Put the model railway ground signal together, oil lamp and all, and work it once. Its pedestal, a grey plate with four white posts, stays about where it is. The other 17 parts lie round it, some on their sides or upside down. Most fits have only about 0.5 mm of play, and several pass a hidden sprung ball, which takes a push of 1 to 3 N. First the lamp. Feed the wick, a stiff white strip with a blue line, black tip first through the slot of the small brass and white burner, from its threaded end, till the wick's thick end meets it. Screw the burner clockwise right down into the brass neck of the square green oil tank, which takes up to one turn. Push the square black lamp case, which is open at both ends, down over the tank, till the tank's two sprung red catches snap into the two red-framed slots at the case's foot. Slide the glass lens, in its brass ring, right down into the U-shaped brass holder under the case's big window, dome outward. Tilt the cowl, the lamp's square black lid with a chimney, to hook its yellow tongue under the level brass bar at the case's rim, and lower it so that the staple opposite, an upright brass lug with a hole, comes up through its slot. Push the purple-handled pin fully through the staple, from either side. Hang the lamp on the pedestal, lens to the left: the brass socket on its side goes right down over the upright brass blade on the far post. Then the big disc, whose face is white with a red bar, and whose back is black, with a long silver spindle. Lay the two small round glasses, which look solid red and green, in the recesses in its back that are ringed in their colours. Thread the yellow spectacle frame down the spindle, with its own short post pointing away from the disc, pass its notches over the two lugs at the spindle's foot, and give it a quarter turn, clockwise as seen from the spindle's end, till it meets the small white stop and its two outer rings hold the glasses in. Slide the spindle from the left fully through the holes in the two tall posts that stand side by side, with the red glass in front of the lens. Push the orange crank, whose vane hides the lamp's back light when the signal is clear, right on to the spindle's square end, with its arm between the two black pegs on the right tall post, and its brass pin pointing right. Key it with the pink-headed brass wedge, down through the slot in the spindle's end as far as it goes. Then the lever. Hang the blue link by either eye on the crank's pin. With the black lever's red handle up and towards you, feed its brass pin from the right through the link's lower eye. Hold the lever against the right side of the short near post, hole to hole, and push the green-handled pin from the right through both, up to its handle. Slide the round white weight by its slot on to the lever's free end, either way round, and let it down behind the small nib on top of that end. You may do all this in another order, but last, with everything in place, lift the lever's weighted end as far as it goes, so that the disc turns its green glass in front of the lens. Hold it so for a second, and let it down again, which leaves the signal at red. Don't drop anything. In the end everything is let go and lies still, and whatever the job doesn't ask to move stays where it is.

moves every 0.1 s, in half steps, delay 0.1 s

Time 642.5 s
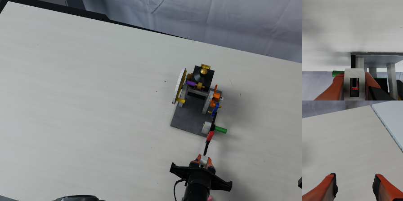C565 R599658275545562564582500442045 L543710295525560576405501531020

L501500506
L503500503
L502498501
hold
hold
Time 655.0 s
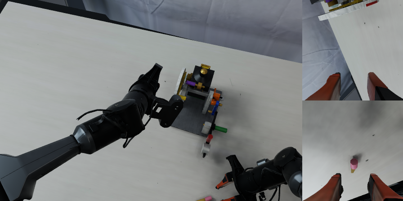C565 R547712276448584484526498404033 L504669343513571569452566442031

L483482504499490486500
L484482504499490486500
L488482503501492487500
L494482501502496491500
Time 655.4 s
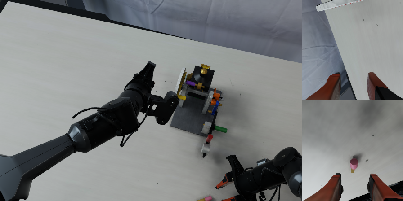C565 R547712276448584484526498404033 L501670344512572569458566438031

L498480500502498491500
L500478502502498493500
L500478502502498493500
L500480502502498493500
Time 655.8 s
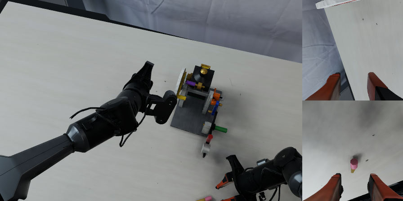C565 R547712276448584484526498404033 L501669344512572569459567438031

L500482502503498495500
L500486502
L502492501
L502494501
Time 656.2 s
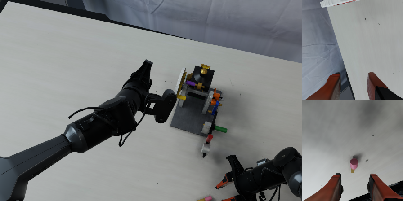C565 R547712276448584484526498404033 L501667344513571569460568438031

L502496500
hold
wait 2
R487516499502500500500
R478528495501500498500
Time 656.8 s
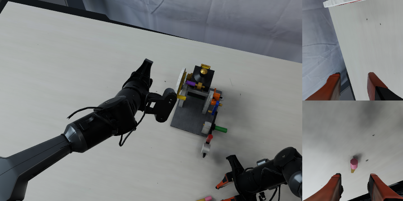C565 R547712275448584484526498404033 L501667344513571569461568438031

R479528497
R484530502
R488528503
R490528502
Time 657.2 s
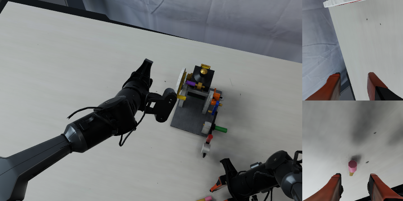C565 R543716274448584483526497403033 L501667344513571569461568438031

R490524502
R495518505
R497516505
R497518503
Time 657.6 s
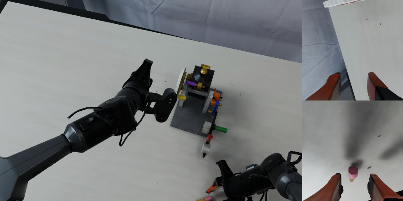C565 R541718274448584484526497403033 L501667344513571569461568438031

R494520501
R495518503
R497516503
R499510504
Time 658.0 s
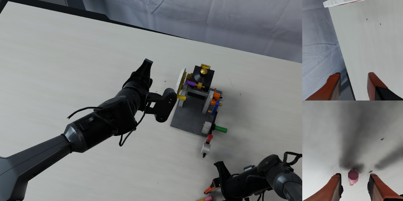C565 R540721273448584484526497403033 L501667344513571569461568438031

R501508504
R501506504
R503506503
R503506503
R503506503
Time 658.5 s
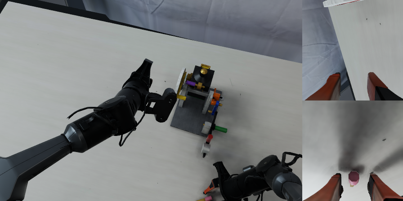C565 R540721273448584484526497403033 L501667344513571569461568438031

R503504503
hold
hold
R500500500502498500468
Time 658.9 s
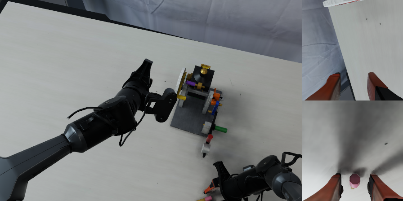C565 R540722274449585485526498403033 L501667344513571569461568438031

R500500500500500500468
R500500500500500500483
R500500500500500500490
R500500500500500500490
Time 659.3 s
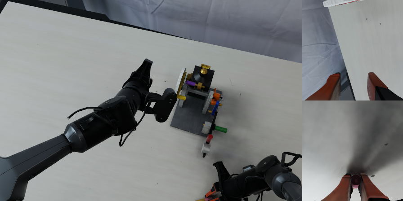C565 R540722274449585485526498404011 L501667344513571569461568438031

R500500500500500500490
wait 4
R500488500 L503500514502498491500
R500476500 L508500525504494483500
R500458502 L516498539507492469500
R501442504 L518498549507490461500
R510434514507492494490 L520504549504490458500
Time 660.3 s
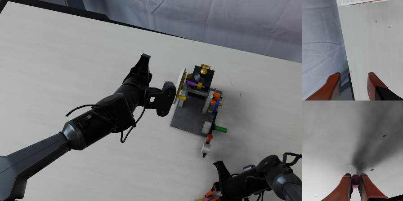C565 R540718274448584485526498403011 L502663349520565573475575439031

R516428523512488489490 L522510548502492458500
R527436537516482482490 L521514544500494457500
R531446544519480477490 L522516540497496455500
R538456555524478472490 L521518536494496456500
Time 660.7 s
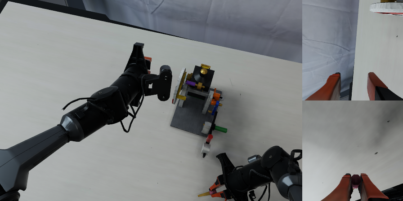C565 R543709279456589488533504406011 L503661357531557576498580440031

R542460564527476469490 L522518532492498457500
R542462572529476468490 L519520526489500455500
R542462578531476468490 L518522522487502456500
R541460585535476467490 L518526516483504457500
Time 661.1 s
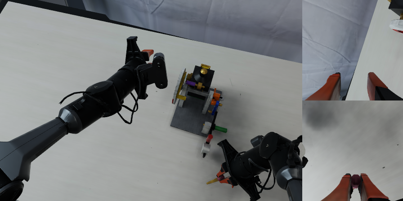C565 R548705288471596495547510412011 L504661363543550575520576438031

R540458589535476467490 L517526512481506457500
R528468565525484475490 L514524505485506471500
R526466564525484475490 L511526503483504471500
R525464570526482473490 L511528502478504468500
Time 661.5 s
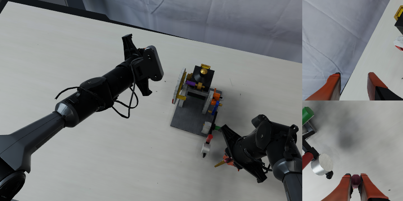C565 R553700300486599508560514421011 L505661365554546570534565432031

R520468559523486478490 L509526502481504474500
R520464565525486477490 L508528498479506474500
R519458571526484473490 L509530494477508473500
R517464560523486478490 L507530494478506478500
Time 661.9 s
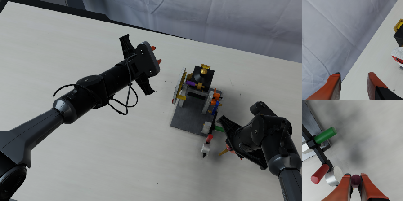C565 R556696309497598519569516429011 L505663366562543565543552426031

R516458566525484477490 L506532490476508477500
R514452573526482473490 L505534488473510474500
R513458561523486478490 L506530490478508478500
R507454564525484475490 L503532487474508477500
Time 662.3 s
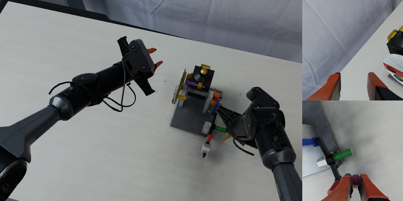C565 R557692317505596528576514437011 L504665366569541560546539420031

R505450571526480473490 L502534483470510476500
R502442584532476470490 L501536479462510472500
R496438587533474467490 L501536477460512473500
R499452564525482477490 L502532481471508480500
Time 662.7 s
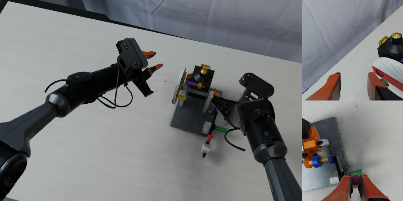C565 R557686328515589542586510449011 L504668364578539550547516413031

R495456555523484478490 L499530480473508484500
R492458551522484480490 L499530480476508485500
R494456553522486480490 L497528480474508486500
R493460547519488485490 L498526484479508489500
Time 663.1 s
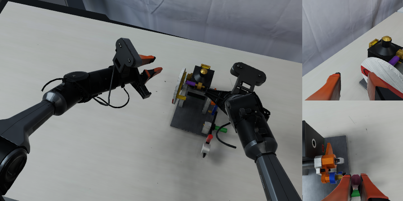C565 R556683335519584550590505458011 L503670363582538543546503411031

R493470539518490488490 L498526484479506491500
R492478535516490488491 L498526484482506492500
R492482533516490490490 L496526484482506492500
R493484531514492490491 L497524486482506494500
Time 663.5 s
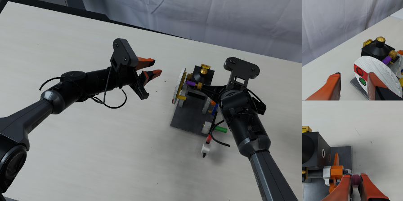C565 R555683338521581555592502462011 L503671361584537539544495410031

R494486528514492490491 L497524486484506494500
R494490526512492491491 L497524486484504494500
R494490524513492493491 L499522486484504494500
R496490517511496493491 L500522490486504495500
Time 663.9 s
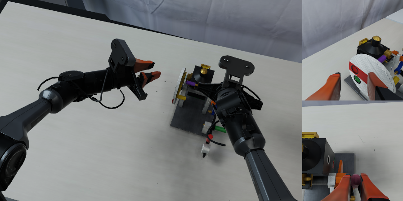C565 R553683342522577560594500466011 L503672360586536535542487410031

R499488513507498496491 L498522492491504498500
R500486510505498497491 L499520494494502499500
R500486508506498499491 L499518494
R500484508506498499491 L499518494
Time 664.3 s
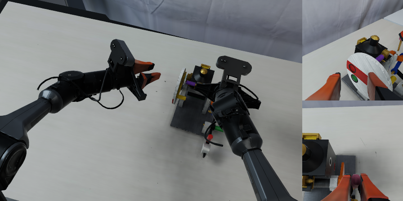C565 R553683342522577560594499466011 L502673360586537535542486410031

R500484508506498499491 L499514496
R502486508 L500510498
R501486506 L500504500
R499488504
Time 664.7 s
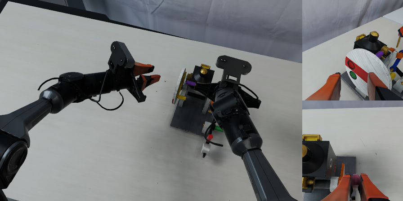C565 R553683343522576561594499467011 L502675359587537533541484410031

R499490502
R499492502
R500492502
R500494500
R500496500
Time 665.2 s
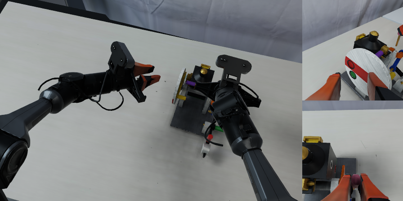C565 R553682343522575562594499467011 L502675359587537533541484410031

hold
hold
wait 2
R500502502498504500490
R503502503498508499490
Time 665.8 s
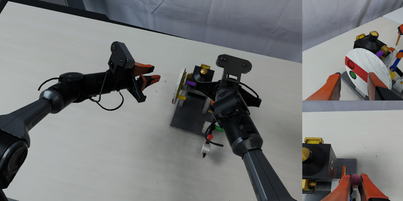C565 R553681343522575563594500467011 L502675359587537533541484410031

R504508501498508499490
R505520497495506497490
R503528497493502498490
R505532495493502498490
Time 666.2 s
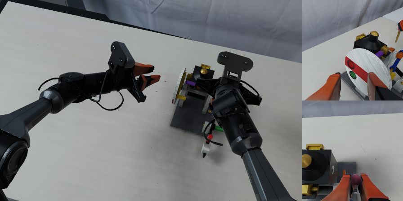C565 R553680344524574563594500465011 L502675359587537533541484410031

R505530495493502498490
R503528495494502499490
R501526496494500499490
R501524496494500499490
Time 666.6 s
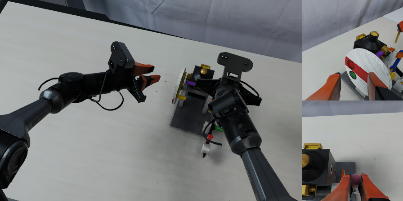C565 R554680344524574563593500464011 L502675359587537533541484410031

R501524496494500499490
R501524496494500499490
R501522496
R499514496
R500506498
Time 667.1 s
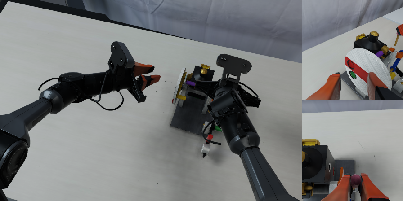C565 R554683344525575561593498464011 L502675359587537533541484410031

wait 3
R498502500
hold
R498504500500502500490
R498506500
R500508500
R502506500
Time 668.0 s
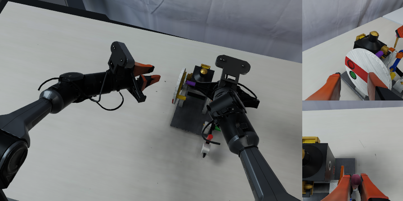C565 R553684344524576561593499464011 L502675359587537533541484410031

R502506500
R502506501
R502504501
hold
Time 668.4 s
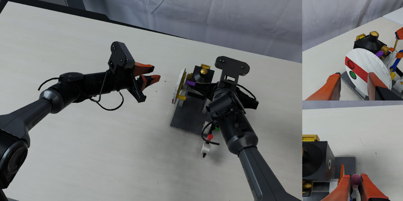C565 R553685343524576560593499464011 L502675359587537533541484410031

hold
hold
hold
hold
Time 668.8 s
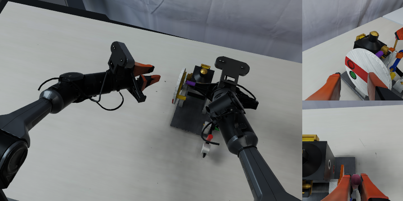C565 R553685344525576561593499464011 L502675359587537533541484410031

R500500502498502500490
R500502500
R500502500
R500502500
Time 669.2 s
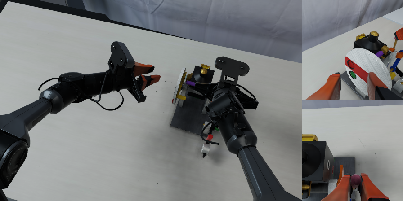C565 R553686344525576560593498463011 L502675359587537533541484410031

R500504500
hold
R500504502
R501504504
R501506504500500500490
R501504504502500500490
R500504502
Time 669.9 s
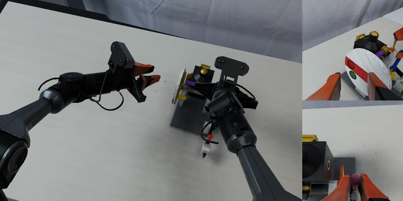C565 R553687344525576560593499463011 L502675359587537533541484410031

R500504500506500499490
R500504498508500498490
R500502498510500498490
R497502497510500498490
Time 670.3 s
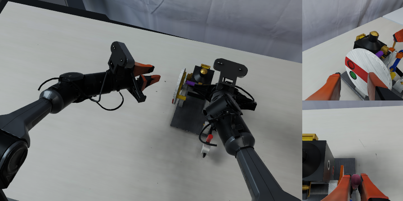C565 R553687344526573563593498463011 L502675359587537533541484410031

R497502497508500498490
R497502497508500498490
R499500496508500498490
R499500496508500498490
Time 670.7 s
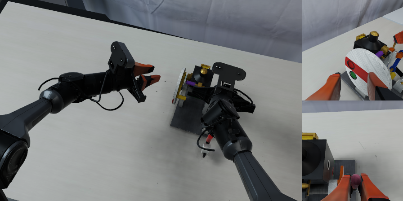C565 R553688344528570565593498463011 L502675359587537533541484410031

R499500496506500499490
R499498496506500501490
R500494498
R501490498
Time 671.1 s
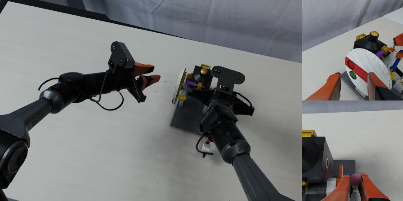C565 R553690343528569567593498463011 L502675359587537533541484410031

R501488498
R501488498
R500486500
R500488500
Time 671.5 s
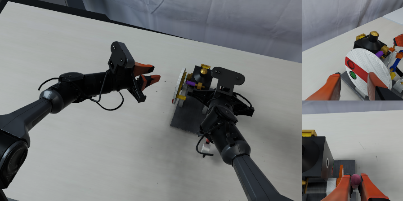C565 R553689343528568568593499463011 L502675359587537533541484410031

R502492500
R502496500
R500500500
hold
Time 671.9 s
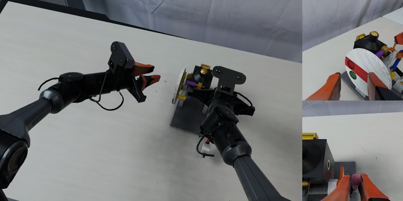C565 R553688343528568568593499463011 L502675359587537533541484410031

hold
R500508498
R500514498
R500518498498500499490
R500522498
R498522499
R498528499
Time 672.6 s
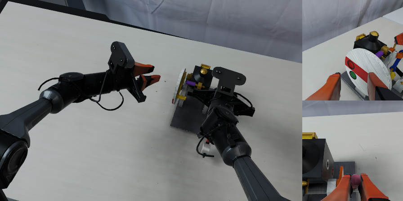C565 R553689343528567568593500462011 L502675359587537533541484410031

R498532499
R498532499
R500534498496500499490
R501534496493502498490
